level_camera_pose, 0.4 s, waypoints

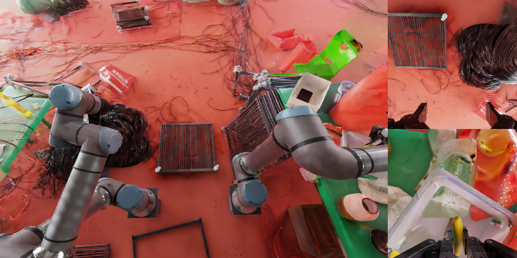R 832 750 332, 0 100 0, -21 0 98, 17. L -402 638 482, -1 87 49, -100 1 -4, 88. Camera 1355, -2 86 50, 100 3 0
R708688333500600500479500598017 L399660371499587549400501496088

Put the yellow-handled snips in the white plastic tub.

R714690337500600500481500598000
